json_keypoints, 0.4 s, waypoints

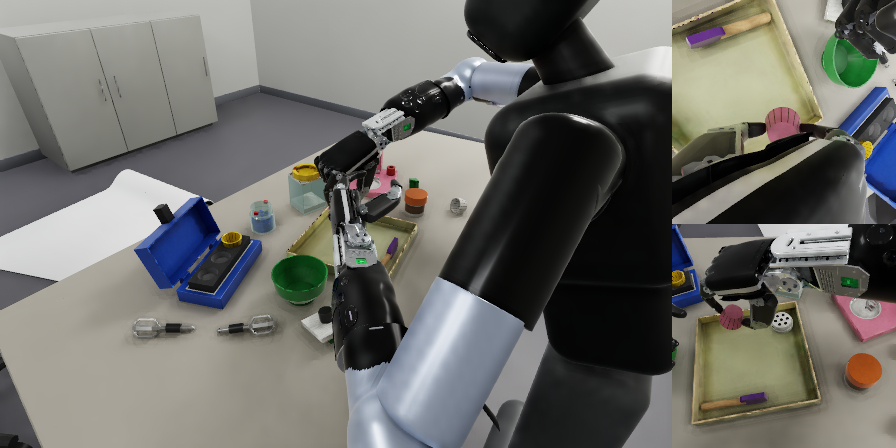R 351 59 98, -6 44 -90, 28 87 41, 32, tips 1 21 144, -8 71 133, -10 40 76, -28 43 76, -45 48 72. L 260 82 188, 5 -97 22, 100 5 2, 47, tips -21 7 142, -11 68 129, 0 49 79, 16 48 69, 34 54 70. Camera -32 591 496, 49 -67 -56, -81 -59 0
{"right": {"points": [358.3, 6.0, 205.1, 343.7, 36.3, 87.0, 358.3, 81.8, 108.5], "thumb": [0.9, 21.3, 143.9], "index": [-8.3, 71.4, 132.8], "middle": [-10.3, 40.2, 75.7], "ring": [-27.9, 43.4, 75.8], "little": [-45.3, 47.7, 72.2]}, "left": {"points": [254.7, 198.8, 161.6, 293.7, 83.8, 189.1, 227.0, 80.3, 187.9], "thumb": [-20.7, 7.5, 142.1], "index": [-10.7, 68.5, 129.1], "middle": [0.4, 49.0, 79.2], "ring": [16.2, 48.0, 68.9], "little": [34.3, 54.5, 69.6]}}

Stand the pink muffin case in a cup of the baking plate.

{"right": {"points": [320.1, -67.9, 227.4, 307.1, 34.3, 164.9, 315.6, 43.1, 180.8]}, "left": {"points": [279.5, 196.5, 161.8, 327.9, 81.8, 189.4, 242.0, 77.4, 187.6], "thumb": [-20.9, -0.3, 142.6], "index": [-10.8, 72.4, 130.3]}}
